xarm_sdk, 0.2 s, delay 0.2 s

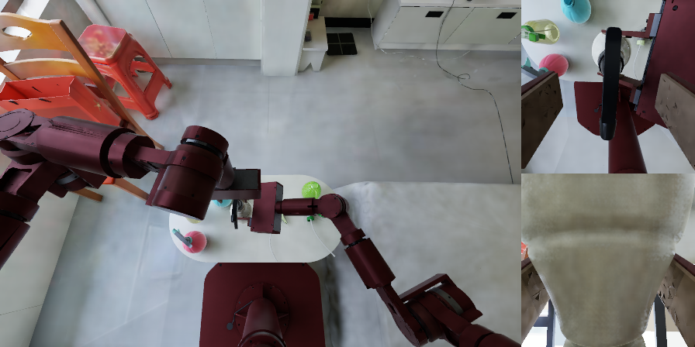R 398 71 311, 9 84 -54, -99 10 0, 55. L 398 73 455, 0 0 -100, 2 -100 0, 56. Base. Head 0 70. Camera 271 1 977, 34 0 -94, 0 -100 0
right.set_servo_cartesian([398.1, 71.0, 310.9, 179.8, 57.6, -96.1])
right.set_gripper_position(636)
left.set_servo_cartesian([398.4, 72.8, 454.7, -179.9, 0.2, 0.9])
left.set_gripper_position(638)
base.move(0.0, 0.0, 0.0)
head.move(0.0, 70.0)

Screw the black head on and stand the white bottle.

right.set_servo_cartesian([401.0, 73.2, 314.3, 179.9, 57.9, -96.3])
right.set_gripper_position(181)
left.set_servo_cartesian([396.8, 72.0, 421.2, -180.0, 0.1, 0.4])
left.set_gripper_position(577)
